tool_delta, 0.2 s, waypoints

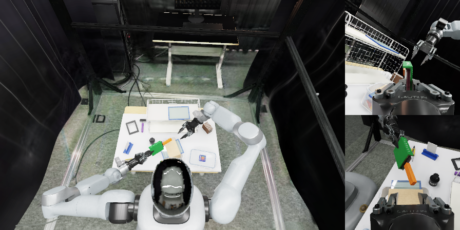R 68 1183 641, -64 73 -24, -35 0 94, 44. L -120 1220 543, 82 1 57, 51 -49 -71, 14. Camera 1406, 1 82 57, 100 -1 0

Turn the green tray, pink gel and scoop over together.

R500500500500500500499 L503499509496498482486
